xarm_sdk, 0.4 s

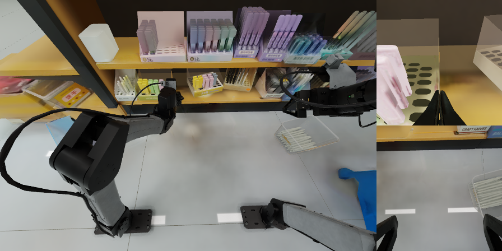R 281 -319 196, 50 -1 -86, 0 -100 1, 98. L 538 107 48, 98 1 -19, 1 -100 -1, 2. Camera 51 35 468, 55 -2 -84, -3 -100 0
right.set_servo_cartesian([280.7, -319.1, 196.1, 179.2, -30.2, 0.1])
right.set_gripper_position(850)
left.set_servo_cartesian([537.6, 107.4, 48.5, -177.3, -79.2, -2.1])
left.set_gripper_position(19)

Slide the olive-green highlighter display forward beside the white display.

right.set_servo_cartesian([280.6, -319.0, 196.1, 179.2, -30.2, 0.1])
left.set_servo_cartesian([534.9, 111.2, 51.4, -177.7, -79.4, -1.5])
left.set_gripper_position(0)
